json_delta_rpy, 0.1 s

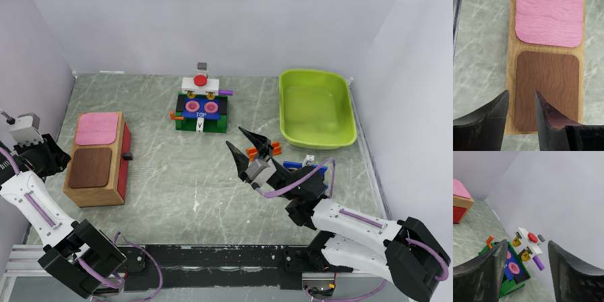R 236 -48 309, 50 80 34, 46 -58 67, 46. L 233 426 201, 79 -4 -61, 11 -97 21, 31. Camera -178 0 946, 51 -3 -86, -1 -100 4

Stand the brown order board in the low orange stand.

{"right": {"position": {"x": 2.6, "y": 8.0, "z": -6.4}, "rotation": {"roll": -1.6, "pitch": -0.8, "yaw": 0.9}}, "left": {"position": {"x": 0.0, "y": -0.3, "z": -3.1}, "rotation": {"roll": -0.1, "pitch": 0.2, "yaw": 0.1}}}
